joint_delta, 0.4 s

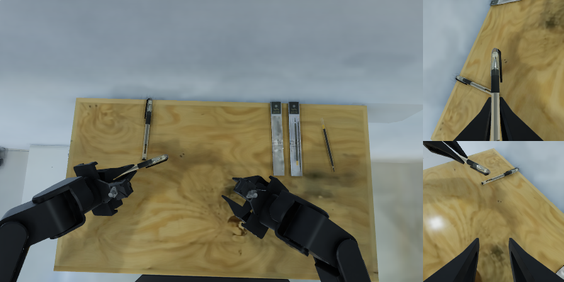R joints -18 14 22 -98 -33 34 60, 427 -27 110, 41 68 -61, 86 -51 1, 36. L joints 21 -36 -21 93 17 -48 -32, 463 179 97, 53 -57 -63, -85 -34 -40, 10. Camera 364 10 816, 22 1 -98, 2 -100 0

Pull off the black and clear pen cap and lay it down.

R415478562588454569531501 L577485436462369398704490
